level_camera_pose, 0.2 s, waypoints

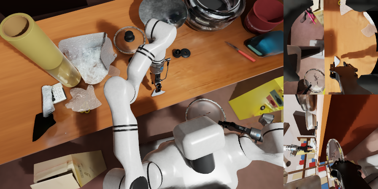R 425 873 111, -84 38 38, 35 92 -15, 8. L 66 724 269, 5 98 -17, -32 17 93, 46. Camera 801, 0 95 30, 100 0 0
R606718278416538538535592485008 L517681317505598483468517593046

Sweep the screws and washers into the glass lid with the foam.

R612710274417538541534592483000 L517678318505598484467517593046
